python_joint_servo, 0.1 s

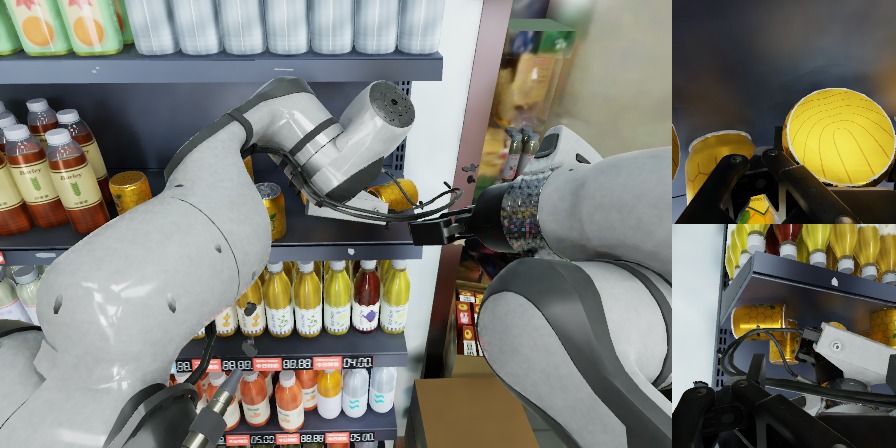R joints 24 -51 3 -138 14 142 -16, 393 -46 142, 68 47 -57, -57 82 0, 88. L joints 22 -13 -39 -107 32 119 -45, 602 181 43, 53 44 -73, -36 89 28, 65. Camera -108 2 474, 81 16 -57, 19 -98 0
right.servo_j([0.420, -0.890, 0.046, -2.410, 0.244, 2.474, -0.272])
right.gripper.move(0.088)
left.servo_j([0.387, -0.218, -0.678, -1.863, 0.551, 2.077, -0.783])
left.gripper.move(0.065)

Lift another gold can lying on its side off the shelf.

left.servo_j([0.383, -0.210, -0.676, -1.846, 0.539, 2.063, -0.763])
left.gripper.move(0.025)
